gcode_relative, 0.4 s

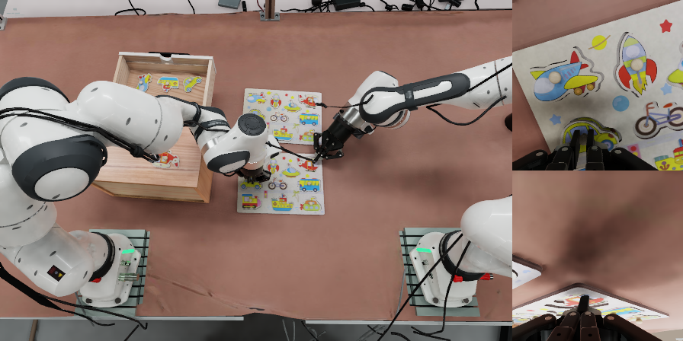R 323 -153 17, -54 54 -64, -71 -70 1, 0. L 250 75 23, -11 3 -99, -31 -95 0, 12. Camera -52 39 1041, 31 2 -95, 0 -100 -2

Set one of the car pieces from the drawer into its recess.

T1 G91 G1 X0.0 Y0.0 Z0.6
T2 G91 G1 X1.5 Y-3.3 Z2.1 A0.0 B0.0 C0.0 S0.4
